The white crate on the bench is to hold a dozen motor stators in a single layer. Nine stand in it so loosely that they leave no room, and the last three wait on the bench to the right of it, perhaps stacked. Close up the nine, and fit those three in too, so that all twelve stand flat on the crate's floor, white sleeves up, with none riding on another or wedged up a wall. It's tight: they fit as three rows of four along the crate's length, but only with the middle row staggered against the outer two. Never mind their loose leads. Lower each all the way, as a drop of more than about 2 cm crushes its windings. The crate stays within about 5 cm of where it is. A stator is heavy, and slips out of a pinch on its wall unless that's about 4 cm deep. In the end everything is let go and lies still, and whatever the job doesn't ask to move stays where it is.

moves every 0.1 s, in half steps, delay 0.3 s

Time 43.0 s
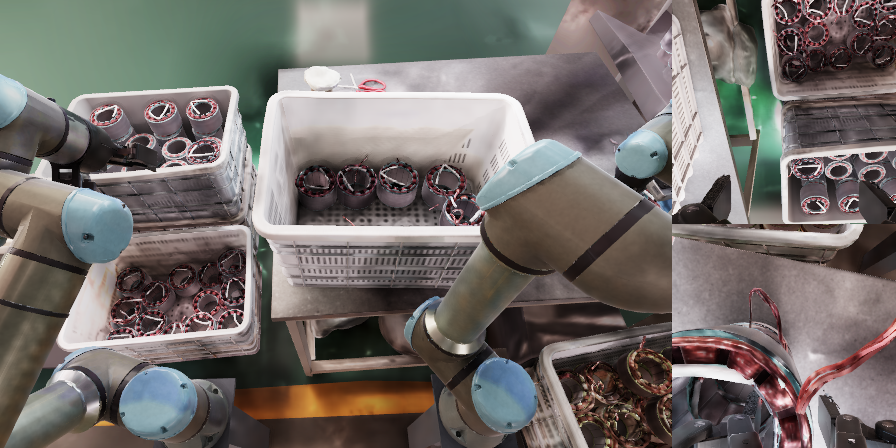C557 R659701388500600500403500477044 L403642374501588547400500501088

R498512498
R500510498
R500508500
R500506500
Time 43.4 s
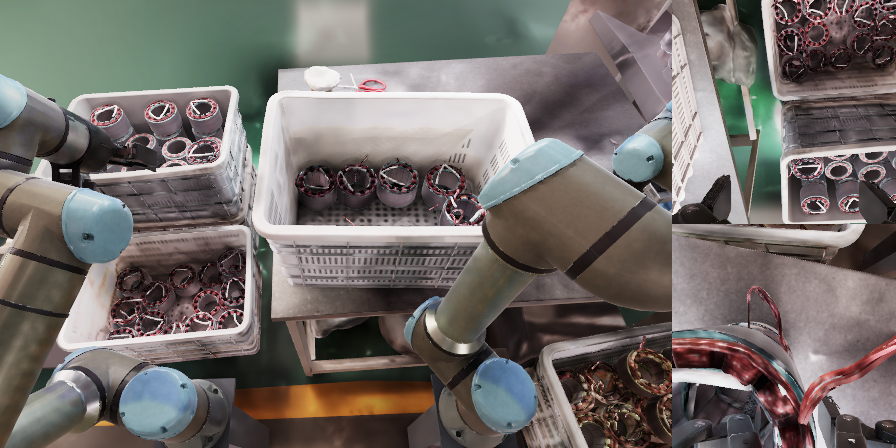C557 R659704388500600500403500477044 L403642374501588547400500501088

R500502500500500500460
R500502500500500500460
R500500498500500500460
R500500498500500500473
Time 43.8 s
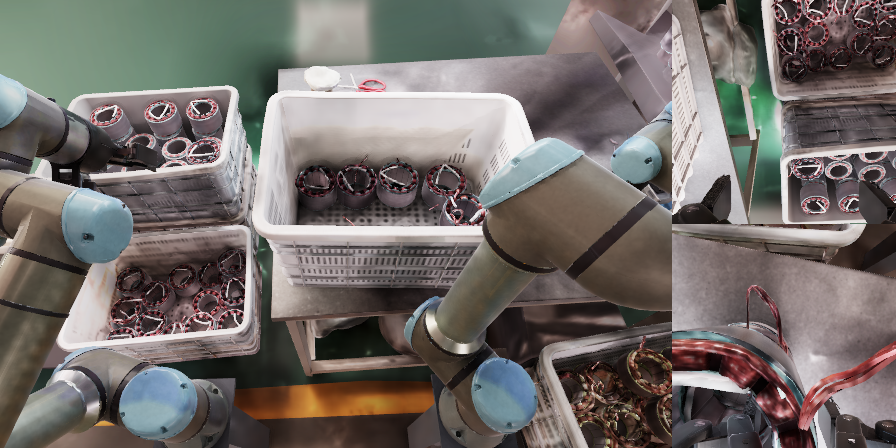C557 R659705388500600500403500477043 L403642374501588547400500501088

R498498498500500500476
R500498498500500500476
R500494498500500500476
R500492500
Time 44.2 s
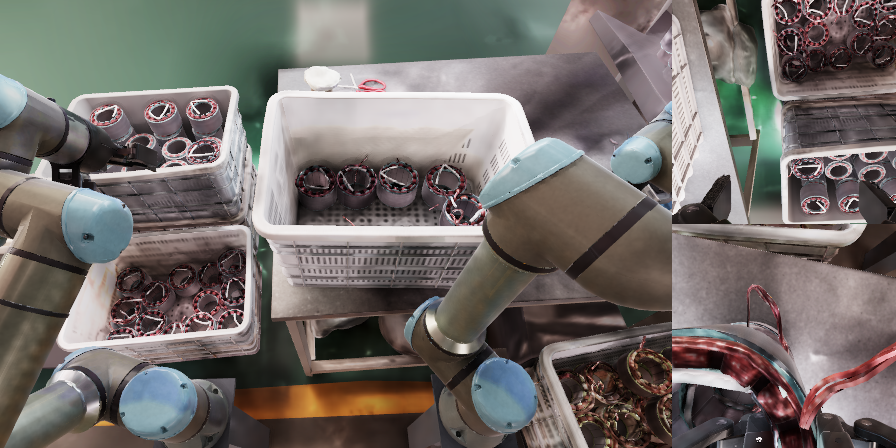C557 R659705388500600500403500477023 L403642374501588547400500501088

R500486500
R502484500
R502480502
R504478502
R504482504
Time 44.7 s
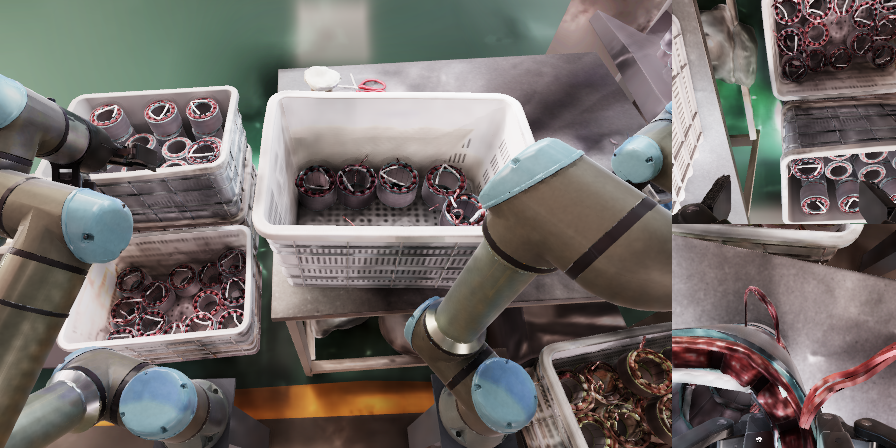C557 R659704387499600500403499477023 L403642374501588547400500501088

R504486502
R506490504
R506490504
R506490504
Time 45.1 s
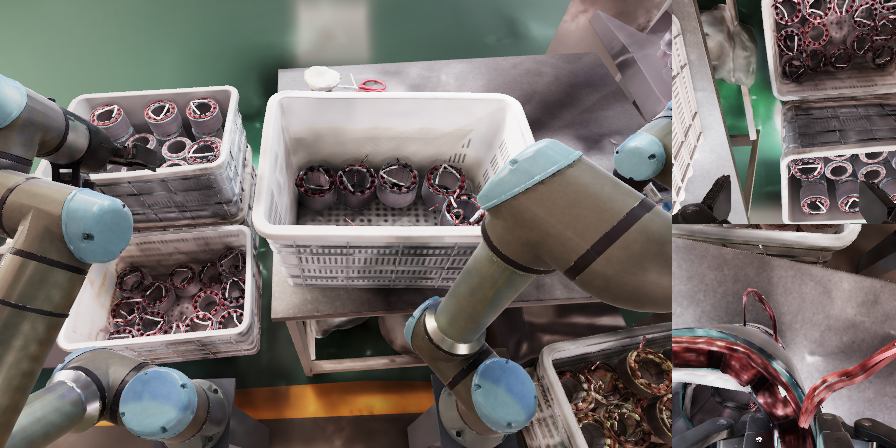C557 R658703387499600500403499477023 L403642374501588547400500501088

R504490502
R504492502
R502494502
hold
hold
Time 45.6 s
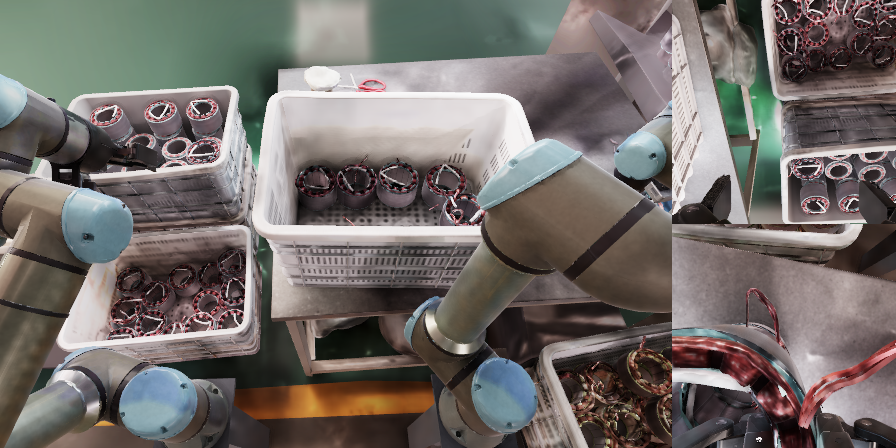C557 R659702388499600500403499477023 L403642374501588547400500501088

hold
R500492500500498500490
R500486500500494500490
R498474500498490500490
R496468500498490500490
R490458502500490500490
R486454501500490500490
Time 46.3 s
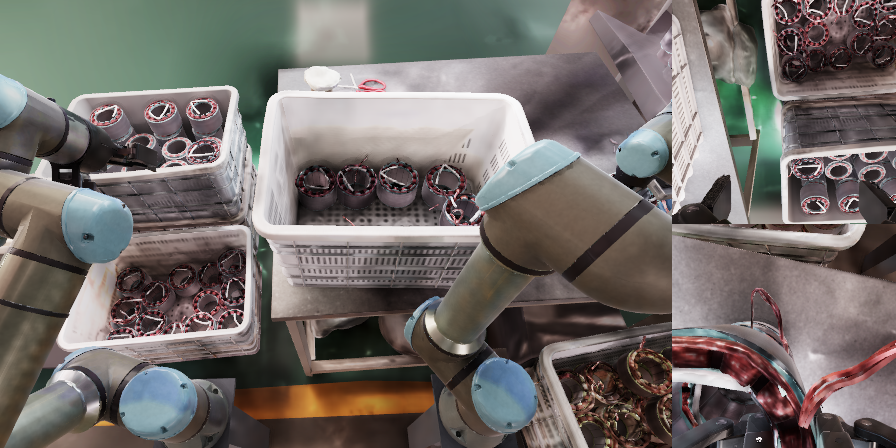C557 R659700388500600500403500474023 L403642374501588547400500501088

R474452503500488500490
R468452505500488500490
R456454506500490502490
R452452508500490502490
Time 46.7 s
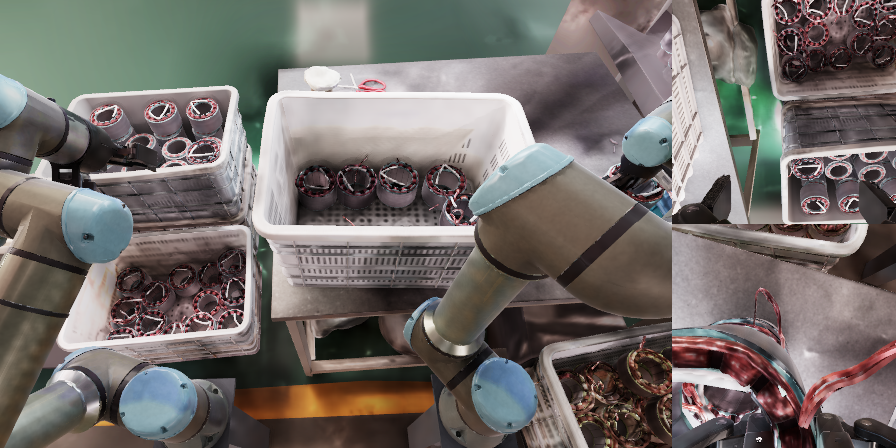C557 R657692388500600500405500468023 L403642374501588547400500501088

R442452510500490500490
R440448510500490500490
R432444511500490500490
R430440511500490500490
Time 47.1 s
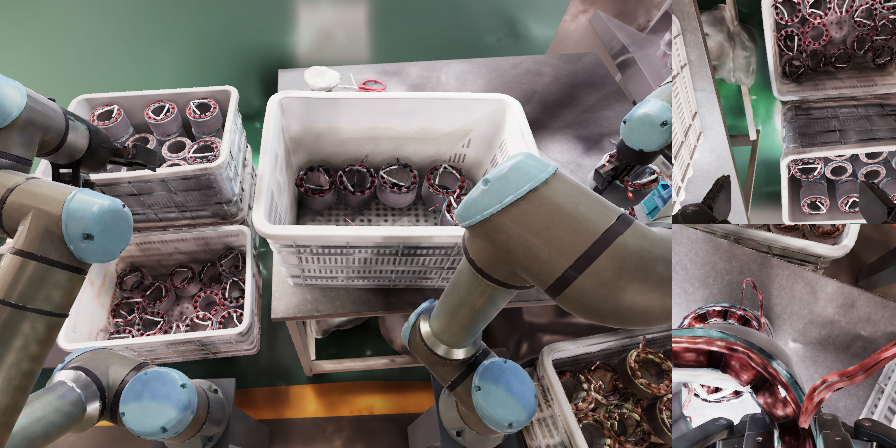C557 R650684389500600500407500462023 L403642374501588547400500501088

R424438511500490500490
R428436511500490500490
R426438511498490500490
R427438513498490500490
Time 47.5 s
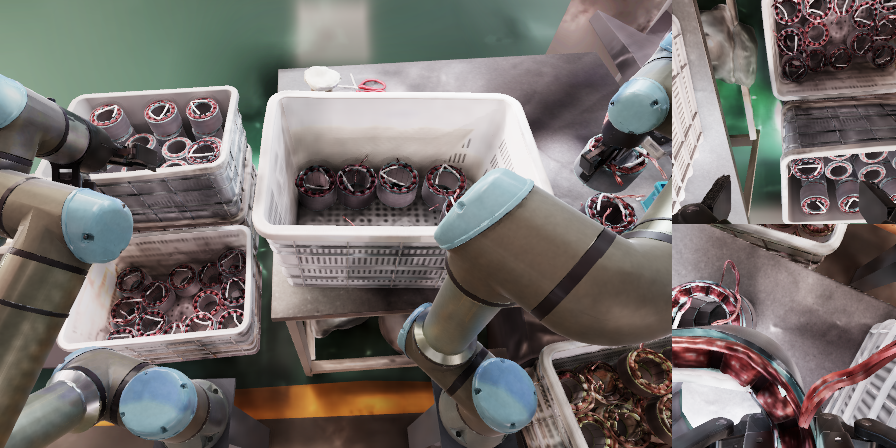C557 R637673392500600500410500456023 L403642374501588547400500501088

R426438511498490500490
R428438511500490500490
R426438511500490500490
R428438511500490500490
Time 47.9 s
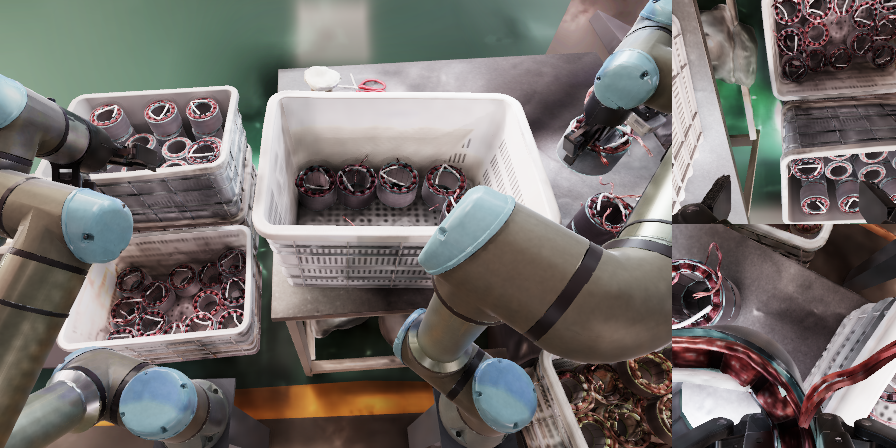C557 R624661394500600500413500450023 L403642374501588547400500501088

R426438511500490502490
R426440511500490502490
R425440513500490500490
R427440513500490500490
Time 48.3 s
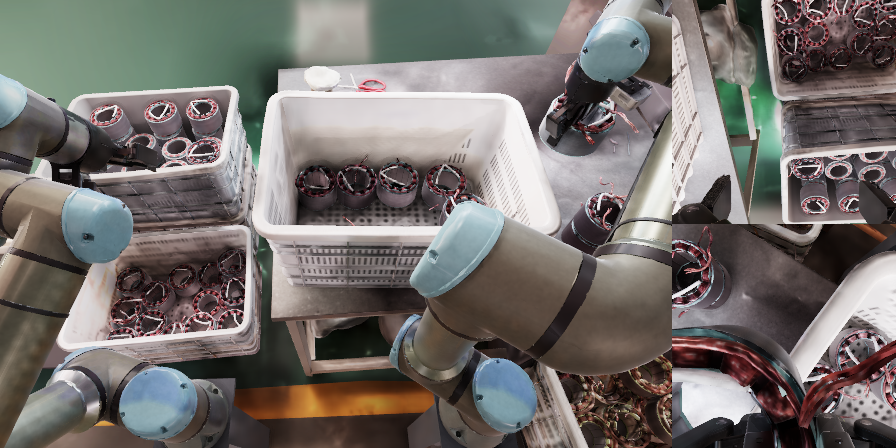C557 R610650396500600500417500445023 L403642374501588547400500501088

R428442511498490500490
R428440511498490500490
R436450512498490500490
R450460510500490500490
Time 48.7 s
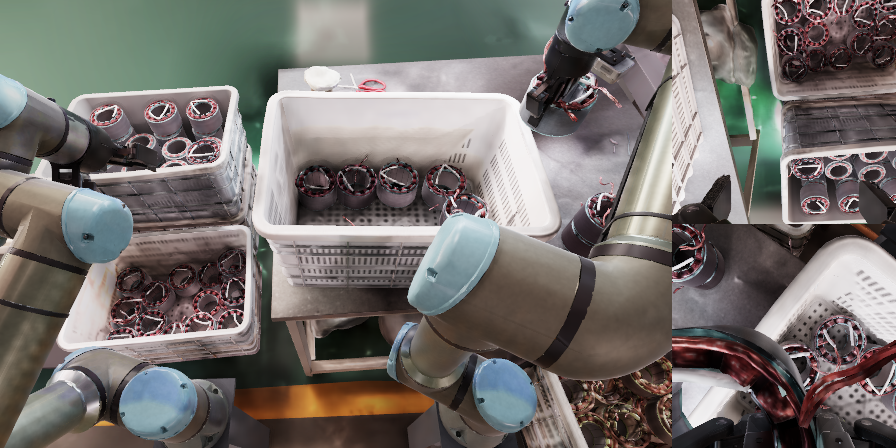C557 R597638398500600501420501440023 L403642374501588547400500501088

R472482505498494502490
R488494502
R500504500
R502504500
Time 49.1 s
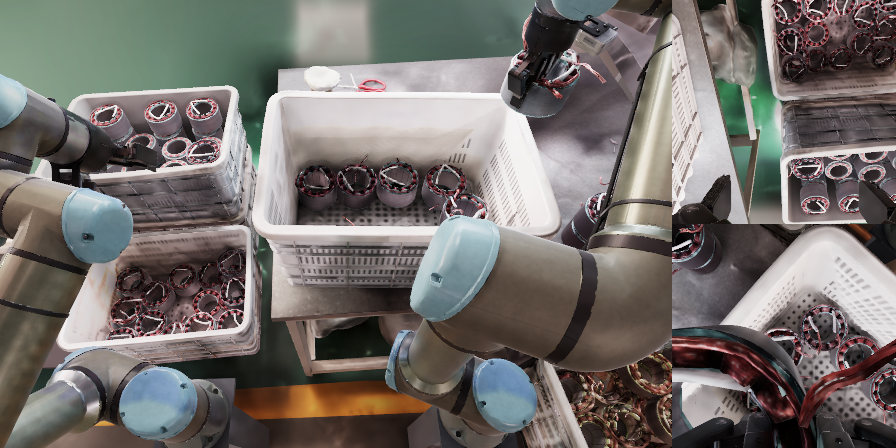C557 R586628400500600501424501435023 L403642374501588547400500501088

R502504500
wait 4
R498506504
R496518512500506500490
R489536524500512500490
R483556531500520500490
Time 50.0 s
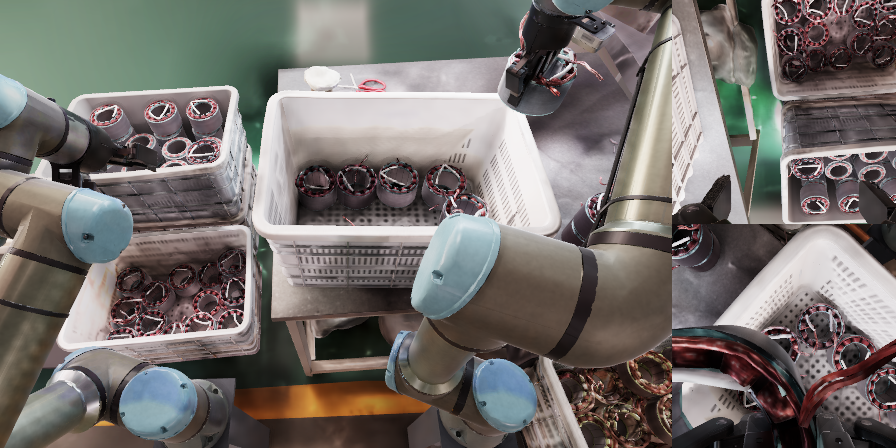C557 R585628400500600500424499434023 L403642374501588547400500501088

R475574539500524500490
R466592545500528500490
R458606546502532498490
R450618542500536498490
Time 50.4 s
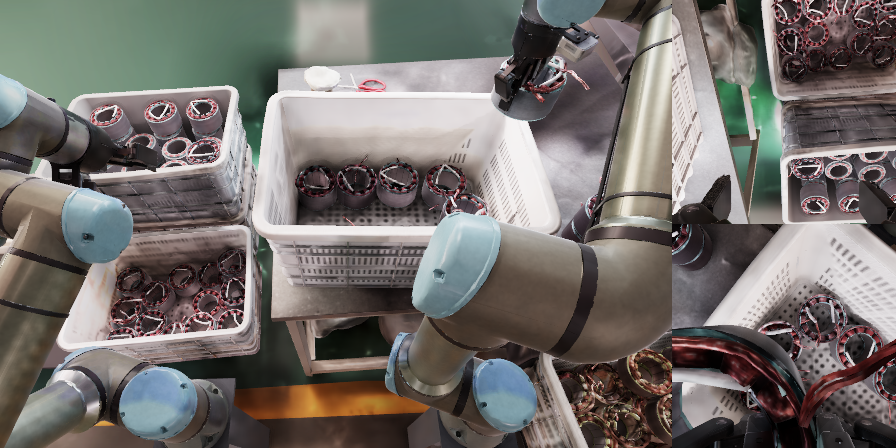C557 R583636404499600499419499441023 L403642374501588547400500501088

R445628536500540500490
R439634532500540500490
R433640521500542500490
R430638511500542500490
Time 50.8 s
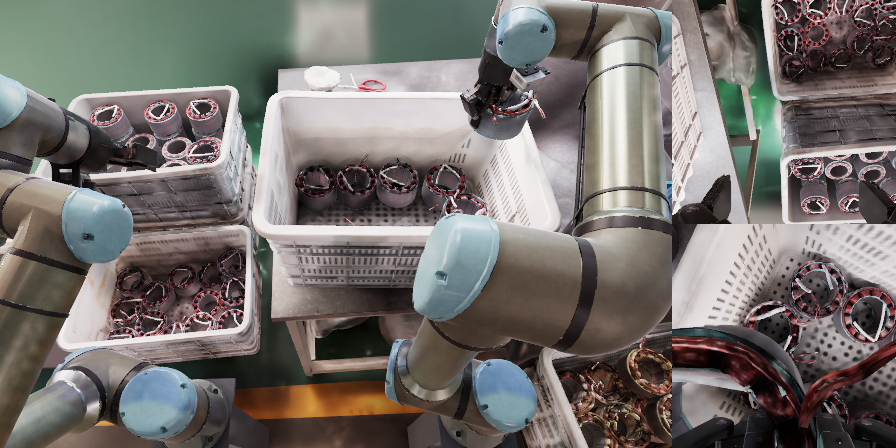C557 R575656412500600500408500460023 L403642374501588547400500501088

R430638499500542500490
R428630491502540500490
R431624481500538498490
R437612476500536498490
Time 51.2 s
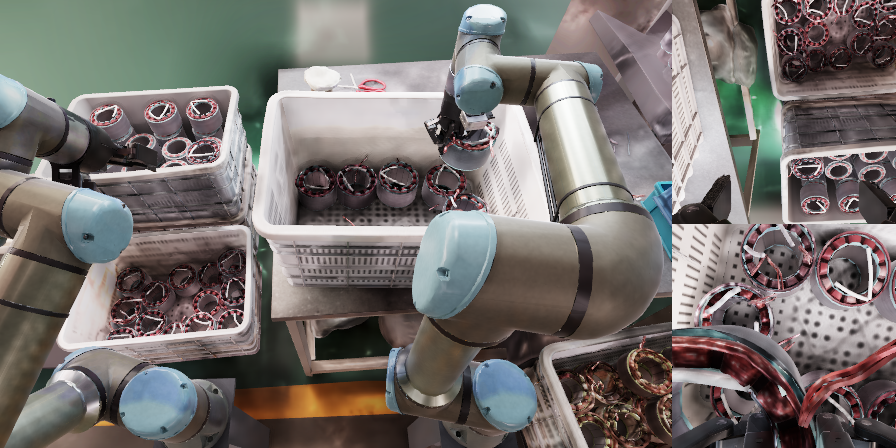C557 R563682416500600500401499486023 L403642374501588547400500501088

R445600472500532500490
R453586470500528500490
R461568473500522500490
R471550479500518500490
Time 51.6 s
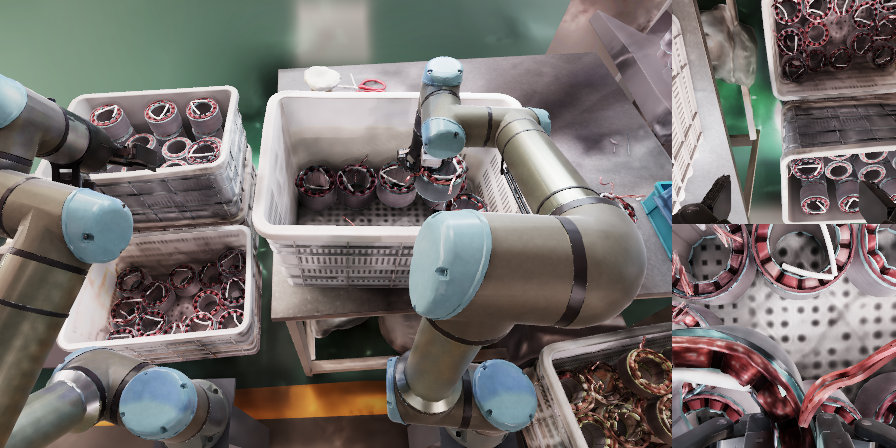C557 R551704413500600500400500510023 L403642374501588547400500501088

R484530487500510500490
R492514494
R498502498
hold
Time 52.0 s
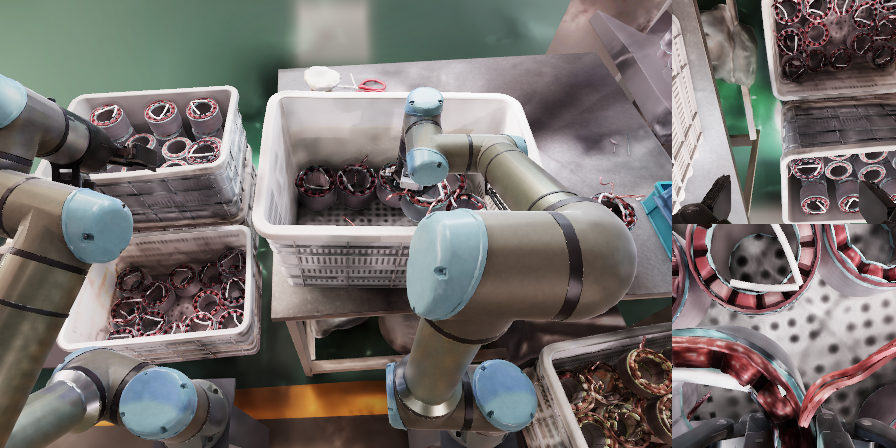C557 R544716408500600500403500523023 L403642374501588547400500501088

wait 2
R500506500
R500514500
R500520500
R500522500
R500522500
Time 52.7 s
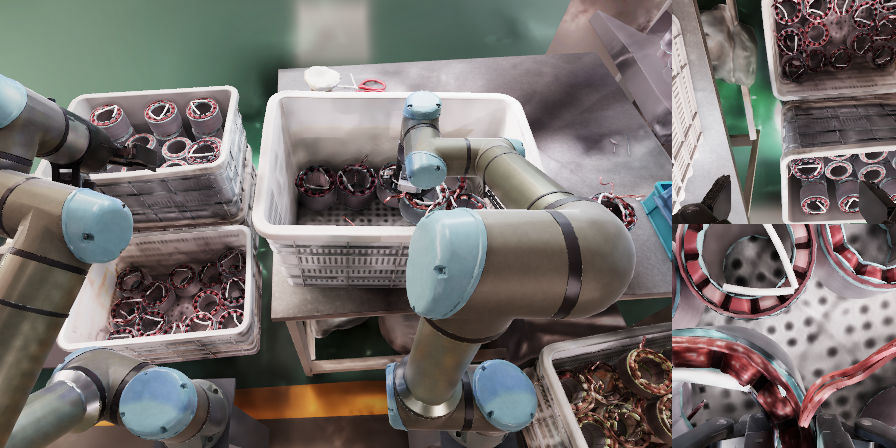C557 R544717407500600500403500524023 L403642374501588547400500501088

R500522500
R500522500
R500520500
R500520500
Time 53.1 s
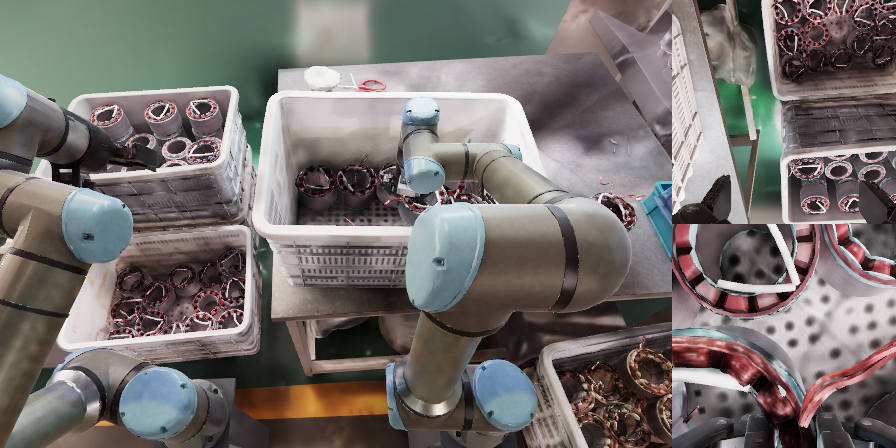C557 R544721407500600500403500524023 L403642374501588547400500501088

R500520500
R500522500
R500522500
R500522500
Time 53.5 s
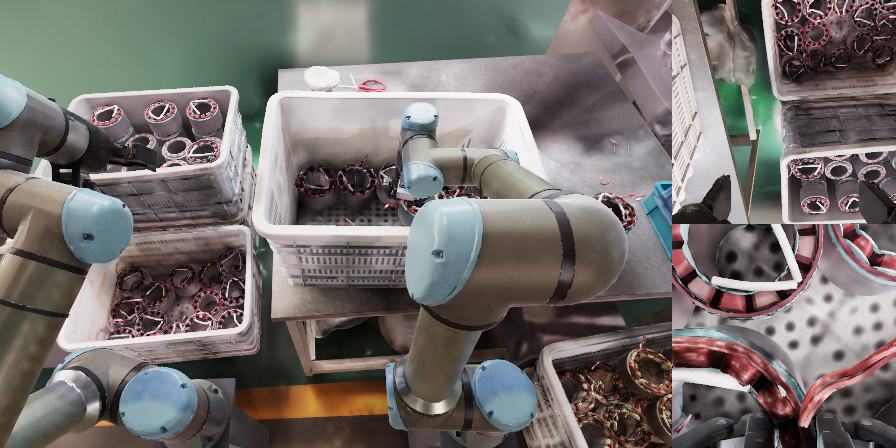C557 R544725407500600500403500524023 L403642374501588547400500501088

R500522500
R500522500
R500522500
R500520500
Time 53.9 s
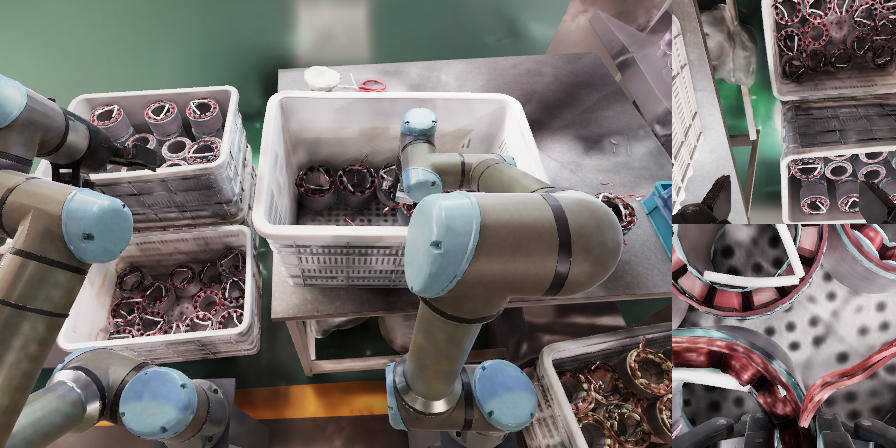C557 R544728407500600500403500524023 L403642374501588547400500501088

R500520500
R500514500
R500514500
R500512500
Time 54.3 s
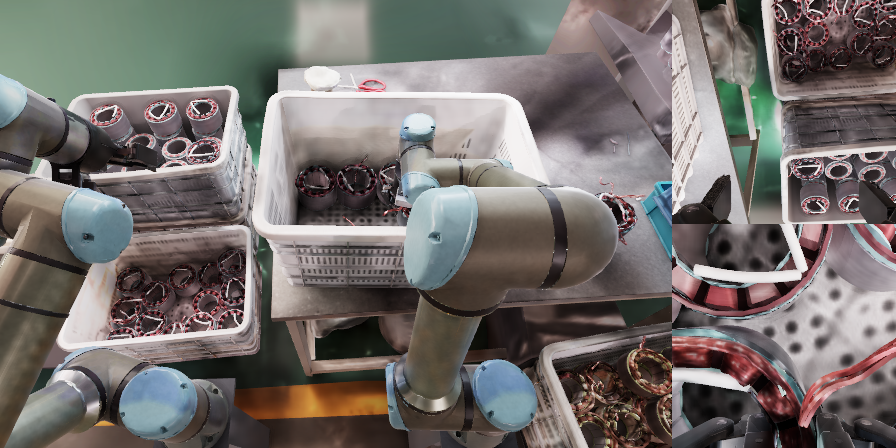C557 R544732407500600500403500524023 L403642374501588547400500501088

R500514500
R500512500
R500512498
R500512498
